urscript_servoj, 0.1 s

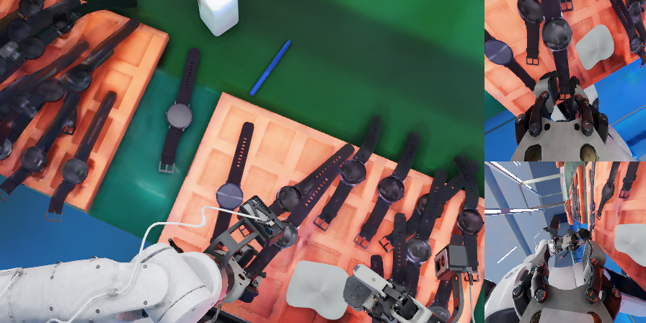R joints -98 -50 88 -100 33 1 66, 323 -152 178, 28 95 -13, -17 -8 -98, 65. L joints 72 -68 -34 -119 63 37 -72, 274 -11 90, 30 -36 -89, -41 -89 22, 19. Camera 237 -11 1181, 17 8 -98, 40 -91 0
servoj([-1.7044, -0.8717, 1.5343, -1.7425, 0.5800, 0.0202, 1.1471]) # right
rq_move(117) # right
servoj([1.2602, -1.1924, -0.5970, -2.0723, 1.0978, 0.6511, -1.2576]) # left
rq_move(216) # left

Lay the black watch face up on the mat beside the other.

servoj([-1.6796, -0.9271, 1.4908, -1.7455, 0.5325, -0.0219, 1.0993]) # right
rq_move(114) # right
servoj([1.3795, -1.1176, -0.7850, -2.1467, 0.8935, 0.5645, -1.1377]) # left
rq_move(245) # left
